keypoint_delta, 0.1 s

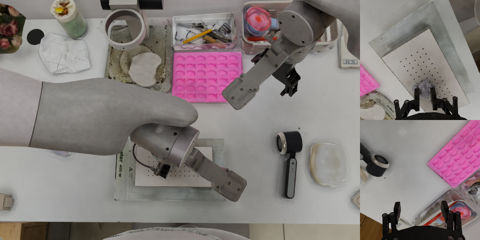R 171 656 252, 1 100 0, -69 1 73, 70. L -40 703 88, 0 100 0, -48 0 -88, 19. Camera 878, -3 97 24, 100 4 0

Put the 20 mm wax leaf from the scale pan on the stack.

R500500500503499497497499504 L499499500494500490506499512
